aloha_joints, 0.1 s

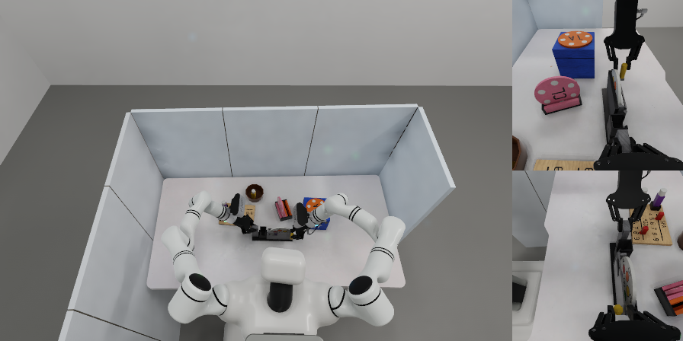R joints 53 83 -136 -70 -83 -61 122, 357 -91 101, -1 43 -90, 100 0 -1, 25. L joints -48 -97 111 35 81 73 -83, 388 87 88, -1 -65 -76, -100 2 0, 16. Camera -181 45 1381, 57 3 -82, 2 -100 -2
[-0.841, -1.686, 1.935, 0.618, 1.412, 1.281, -1.447, 0.26, 0.934, 1.446, -2.377, -1.220, -1.453, -1.061, 2.126, 0.40]

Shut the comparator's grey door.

[-0.841, -1.686, 1.935, 0.619, 1.412, 1.281, -1.447, 0.00, 0.931, 1.444, -2.375, -1.224, -1.455, -1.054, 2.126, 0.41]
